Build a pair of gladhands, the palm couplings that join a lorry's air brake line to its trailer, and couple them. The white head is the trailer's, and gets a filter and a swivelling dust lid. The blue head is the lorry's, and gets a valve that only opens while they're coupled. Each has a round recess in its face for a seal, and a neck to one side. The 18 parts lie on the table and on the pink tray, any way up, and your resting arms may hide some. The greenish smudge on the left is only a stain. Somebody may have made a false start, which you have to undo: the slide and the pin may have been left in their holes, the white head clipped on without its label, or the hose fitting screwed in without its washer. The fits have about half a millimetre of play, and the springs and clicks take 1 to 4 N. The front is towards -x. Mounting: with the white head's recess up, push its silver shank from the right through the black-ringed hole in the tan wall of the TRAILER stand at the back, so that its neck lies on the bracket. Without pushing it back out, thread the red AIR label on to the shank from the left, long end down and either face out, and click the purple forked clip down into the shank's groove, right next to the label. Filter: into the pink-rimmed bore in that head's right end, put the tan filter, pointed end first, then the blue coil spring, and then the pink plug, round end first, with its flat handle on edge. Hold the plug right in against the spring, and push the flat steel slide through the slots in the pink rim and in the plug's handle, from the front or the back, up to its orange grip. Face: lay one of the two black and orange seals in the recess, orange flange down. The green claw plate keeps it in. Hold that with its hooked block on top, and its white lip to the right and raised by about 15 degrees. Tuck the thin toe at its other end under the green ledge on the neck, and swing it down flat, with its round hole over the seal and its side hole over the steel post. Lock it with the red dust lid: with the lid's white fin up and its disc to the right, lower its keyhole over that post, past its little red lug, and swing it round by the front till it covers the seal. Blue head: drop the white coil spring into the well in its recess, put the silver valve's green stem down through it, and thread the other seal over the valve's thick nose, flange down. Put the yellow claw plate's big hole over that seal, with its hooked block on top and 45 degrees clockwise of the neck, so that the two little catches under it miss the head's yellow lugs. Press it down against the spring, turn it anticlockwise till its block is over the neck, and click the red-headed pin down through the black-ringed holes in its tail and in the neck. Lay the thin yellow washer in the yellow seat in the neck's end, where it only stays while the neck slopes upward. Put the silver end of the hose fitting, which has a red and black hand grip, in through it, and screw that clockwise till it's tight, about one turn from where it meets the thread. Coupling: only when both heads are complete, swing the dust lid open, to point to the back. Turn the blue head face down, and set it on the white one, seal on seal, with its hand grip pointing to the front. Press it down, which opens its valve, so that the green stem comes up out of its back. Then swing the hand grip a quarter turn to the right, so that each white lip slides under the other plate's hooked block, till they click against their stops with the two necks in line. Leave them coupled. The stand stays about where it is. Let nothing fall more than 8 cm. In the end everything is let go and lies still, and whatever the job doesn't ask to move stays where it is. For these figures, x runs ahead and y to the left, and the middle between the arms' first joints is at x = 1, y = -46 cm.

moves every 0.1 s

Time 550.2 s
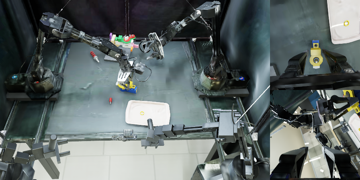C549 R516705487440494421463414534031 L494743470527596491472499404053

L502480500
L503477500
L503476500
L502476500500498499500
L498479499497491502480
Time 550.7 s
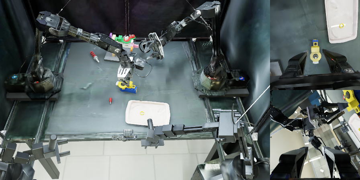C549 R516705487440494421463414534031 L494735470527596491475498403049

L493483497495485505480
L492490496494482507488
L491496496493481507500
L491500495493481507500
L491502495493481508500
